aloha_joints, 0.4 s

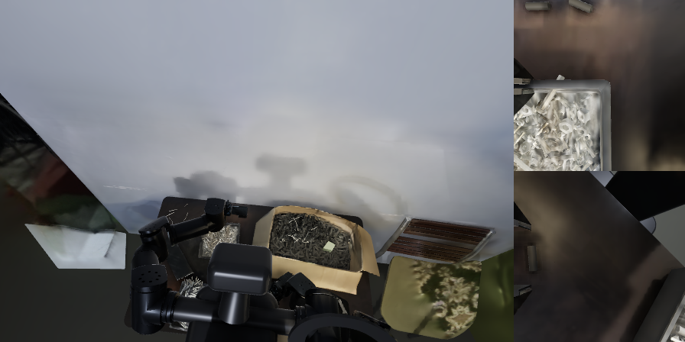R joints 8 -48 55 -128 45 19 71, 112 -90 58, -24 30 -92, 78 63 1, 54. L joints -46 28 -74 -87 -24 58 -71, 457 153 73, 2 1 -100, -100 -5 -2, 4. Camera -82 -44 1357, 57 4 -82, 11 -99 3
[-0.800, 0.496, -1.297, -1.511, -0.417, 1.017, -1.239, 0.04, 0.148, -0.840, 0.956, -2.240, 0.793, 0.325, 1.238, 0.50]

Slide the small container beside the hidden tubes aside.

[-0.794, 0.494, -1.301, -1.507, -0.410, 1.015, -1.250, 0.01, 0.132, -0.797, 0.997, -2.159, 0.817, 0.289, 1.208, 0.51]
